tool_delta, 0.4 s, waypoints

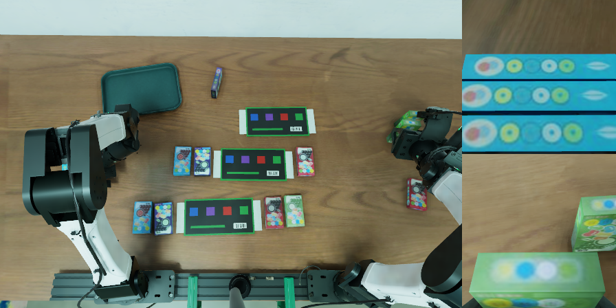R 461 699 307, 7 63 77, 99 4 -12, 46. L -389 765 225, -81 56 -21, -25 0 97, 89. Camera 799, 1 94 33, 100 -1 0

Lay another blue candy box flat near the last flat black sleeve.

R471443493496452493498 L500500500500500500496
